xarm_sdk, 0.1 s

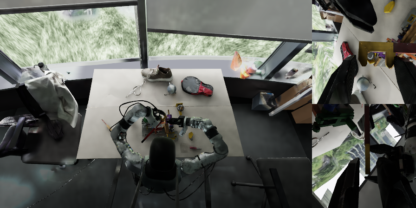R 268 -37 259, 14 91 -39, -66 38 65, 20. L 286 11 263, 14 -76 -63, -43 52 -73, 44. Camera -92 37 1154, 46 1 -89, 7 -100 2
right.set_servo_cartesian([268.0, -36.9, 259.1, 120.9, 40.6, -167.4])
right.set_gripper_position(210)
left.set_servo_cartesian([285.9, 11.3, 262.6, -130.6, -14.7, -157.0])
left.set_gripper_position(455)

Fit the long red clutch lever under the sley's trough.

right.set_servo_cartesian([267.2, -22.9, 254.3, 120.1, 40.0, -167.3])
right.set_gripper_position(204)
left.set_gripper_position(0)
